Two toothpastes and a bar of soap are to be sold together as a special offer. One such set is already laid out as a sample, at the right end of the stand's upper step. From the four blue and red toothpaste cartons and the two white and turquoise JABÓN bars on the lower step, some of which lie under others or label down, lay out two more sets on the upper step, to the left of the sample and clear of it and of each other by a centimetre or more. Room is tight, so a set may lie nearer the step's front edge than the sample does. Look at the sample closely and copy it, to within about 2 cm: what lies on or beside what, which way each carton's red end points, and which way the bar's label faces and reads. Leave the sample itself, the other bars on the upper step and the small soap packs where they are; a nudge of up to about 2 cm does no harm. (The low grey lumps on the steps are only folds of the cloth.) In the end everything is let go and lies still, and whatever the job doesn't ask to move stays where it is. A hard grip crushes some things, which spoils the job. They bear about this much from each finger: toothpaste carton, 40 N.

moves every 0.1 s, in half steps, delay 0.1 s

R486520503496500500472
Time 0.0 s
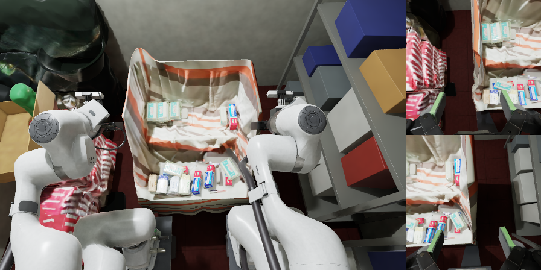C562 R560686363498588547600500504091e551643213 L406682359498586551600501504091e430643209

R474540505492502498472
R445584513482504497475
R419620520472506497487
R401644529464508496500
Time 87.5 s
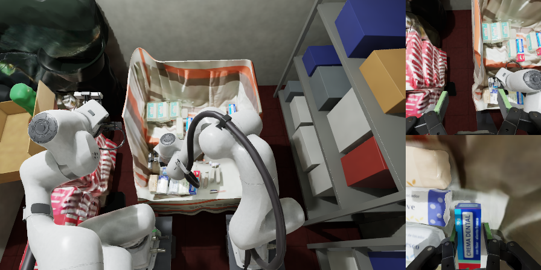C562 R449805357492599492487507599045e519650335 L406681358497586551600501504083e444642212

R506500494
R506500496
R504500496
hold
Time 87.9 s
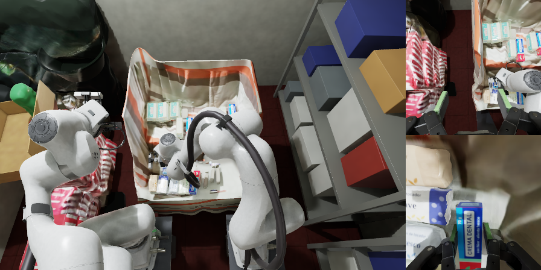C562 R450805357492599492487507599045e519650334 L406681358497586551600501504083e444642212

R502500500500502498460
R502500500500502500460
R502500500500500500460
R502502500500500500468
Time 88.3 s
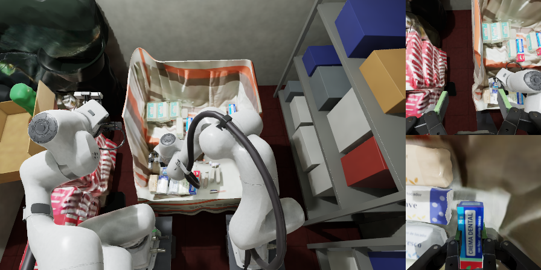C562 R450804357492599492487507599030e519650334 L406681358497586551600501504083e444642212

R500502500500500500470
R500504500500500500471
R500504500500500500471
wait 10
R500492500
R500480500
R502452500
R502424500500502498490
R502398502500514498490
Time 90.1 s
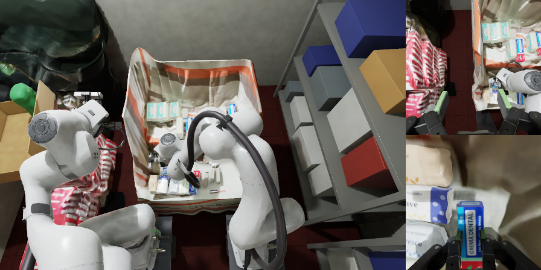C562 R450803357492599492487507599030e521648333 L406681358497586551600500504083e443642212

R504378502500526496490
R506364500502540496490
R510356496502552494490
R512342493502566492490
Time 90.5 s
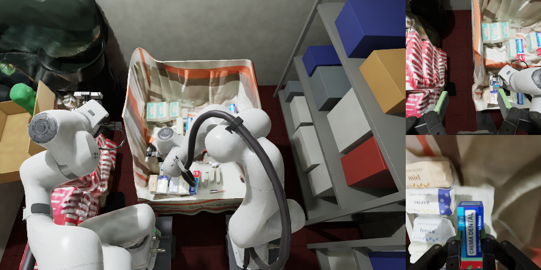C562 R449788358493600493504507600030e524638326 L406681358497586551600500504083e443642212

R516332493504578492490
R520326501504588492490
R525324511506594492490
R538334542506602494490
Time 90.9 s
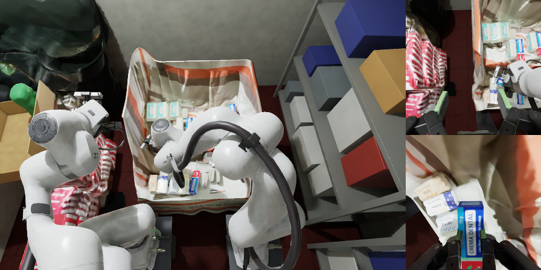C562 R451766360495600497544505590030e529627311 L406681358497586551600500504083e443642212

R547348570508610494490
R561384609508614498490
R567418641506618500490
R566452663504612504490
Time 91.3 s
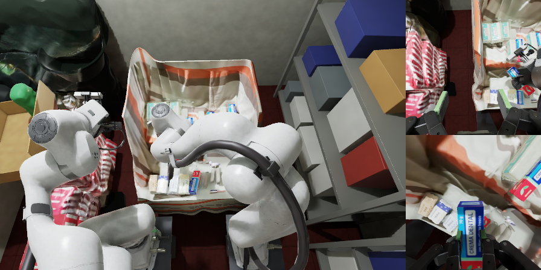C562 R460747374498600506586499551030e533621301 L406681358497586551600500504083e443642212

R564474675504604504490
R559500681502574502490
R553522684500550502490
R538572662496526502490
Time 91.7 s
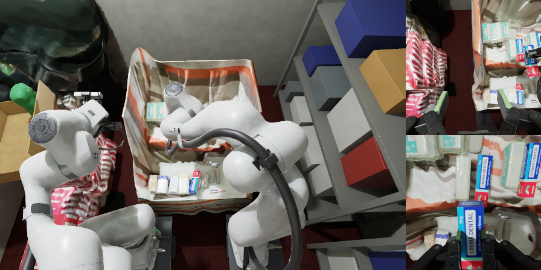C562 R473744398500599510600499509030e535624308 L406681358497586551600500504083e443642212

R529614643496512502490
R509630598496504502490
R489628565
R476592541
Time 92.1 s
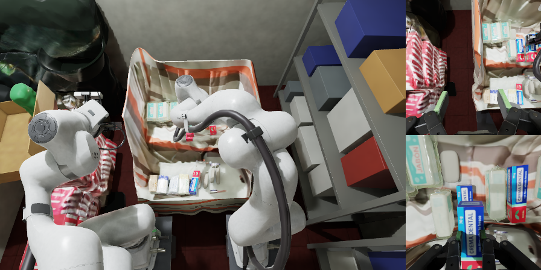C562 R481760413502600508600498504030e533632321 L406681358497586551600500504083e443642212

R473554529
R473518525
R477498523
R481492521
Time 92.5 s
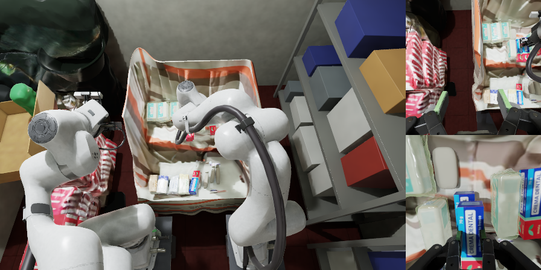C562 R479768414501600507600499504030e532637327 L406681358497586551600500504083e443642212

R483494519
R485496517
R487498515
R490500510
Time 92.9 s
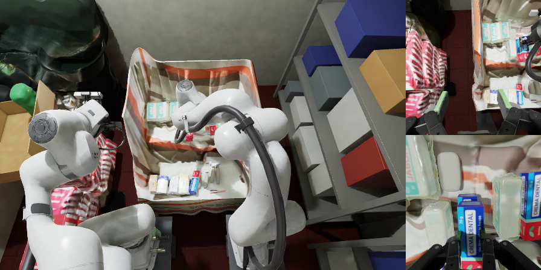C562 R478767416500600508600499504030e532637328 L406681358497586551600500504083e443642212

R494504506
R496504502
hold
hold
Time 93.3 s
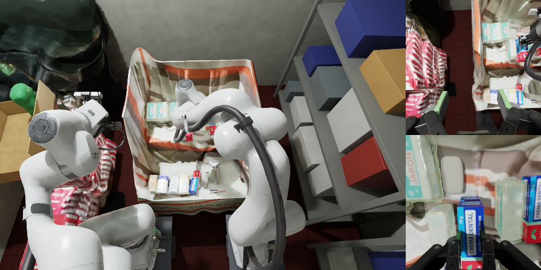C562 R477767417500600509600500504030e531638328 L406681358497586551600500504083e443642212

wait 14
R502506496
R504514496
R504516496
R504522496
R502528496
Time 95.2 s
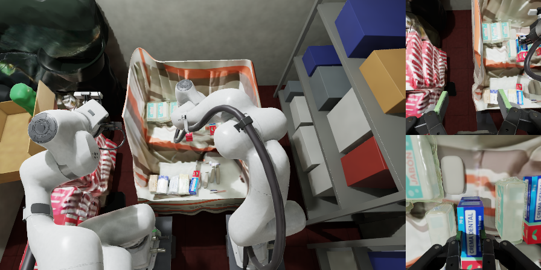C562 R477767417500600509600500504030e531638329 L406681358497586551600500504083e443642212

R502530498
R502530498
R502526500
R502520500
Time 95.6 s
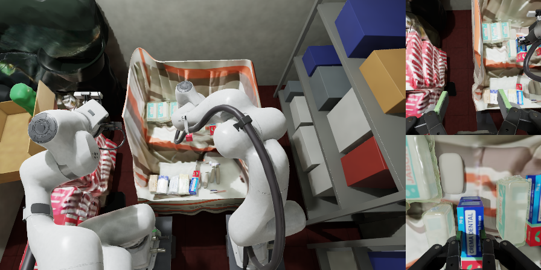C562 R477770416500600508600500504030e531639329 L406681358497586551600500504083e443642212

R502514502
R502512502
R502512502
R502512502
R502510502
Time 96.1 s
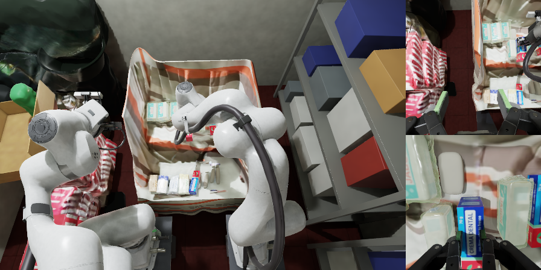C562 R477771416499600508600500504030e531639330 L406681358497586551600500504083e443642212

R502510500
R502508500
R502508500
R502508500
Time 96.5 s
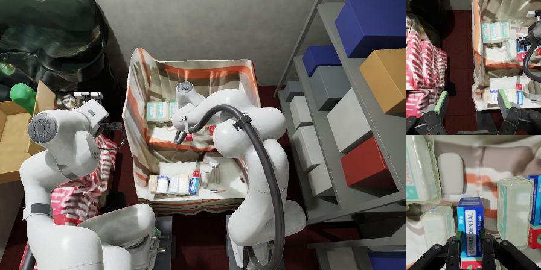C562 R477771416499600509600500504030e531639330 L406681358497586551600500504083e443642212

R502508500
R502508500500500500521
R502508500500500500521
R502486500500500500521
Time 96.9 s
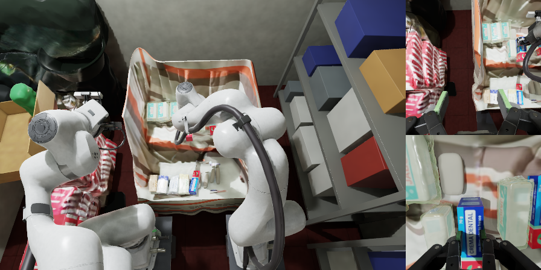C562 R477771417499600509600500504038e531639330 L406681358497586551600500504083e443642212

R502462498498500498512
R498404492496484498500
R499354486494468496500
R503338446486428493500
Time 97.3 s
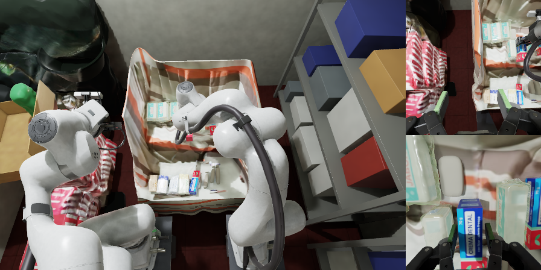C562 R477768417500600509600500507050e532638329 L406681358497586551600500504083e443642212

R510340405478394491500
R516400367472370493500
R523458345470360495500
R526510339468354500500
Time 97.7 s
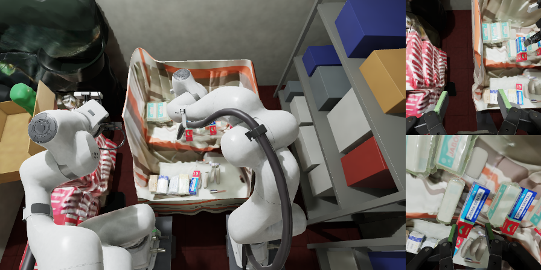C562 R477749407501600501579498561050e536629319 L406681358497586551600500504083e443642212

R527536343466352502500
R525544353466352508500
R521544361467354514500
R520546371467354520500
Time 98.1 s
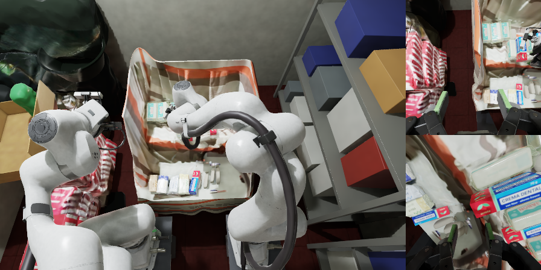C562 R479759387505599488516511598050e538627316 L406681358497586551600500504083e443642212

R518552379465356524500
R517564387465356530500
R511578395464358534500
R508600406462358540500
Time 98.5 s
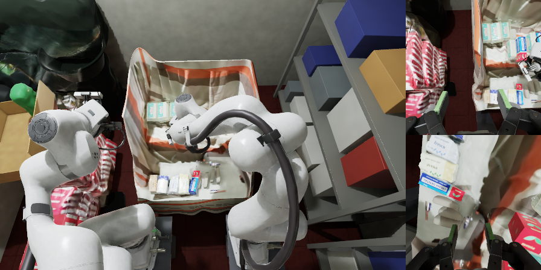C562 R483769369507597476446524581050e540629319 L406681358497586551600500504083e443642212

R506620418462358544500
R501638426466378544500
R497652430470398541500
R493630444479434531500
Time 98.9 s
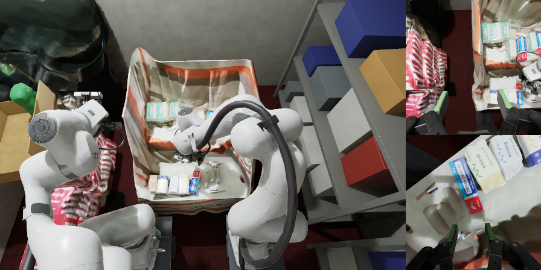C562 R486788357510593466406520527050e543637330 L406681358497586551600500504083e443642212

R492604456487464521500
R491558478493482512500
R490522496496490506500
R488498511500492504500
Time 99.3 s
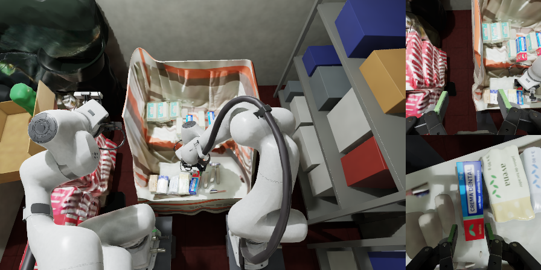C562 R487802349508592461402514514050e544647339 L406681358497586551600500504083e443642212

R489490517502494502500
R491488516502494502500
R493490514500494502500
R497490512
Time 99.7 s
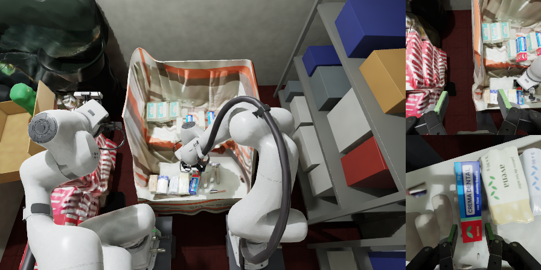C562 R485802350508592462402513512050e544648340 L406681358497586551600500504083e443642212

R500492508
R502492502
R504494496
R504494494
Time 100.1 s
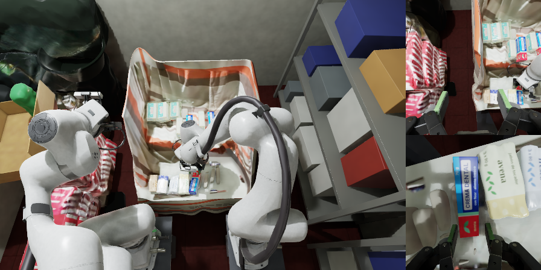C562 R485802352508592462401512511050e543648340 L406681358497586551600500504083e443642212

R504494494
R502494496
R500494498
R498496498
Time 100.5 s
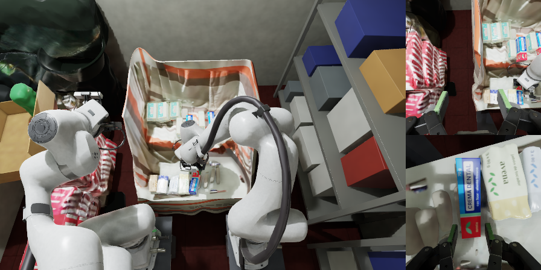C562 R486801352508592462401513510050e543648340 L406681358497586551600500504083e443642212

R498496498
hold
hold
hold
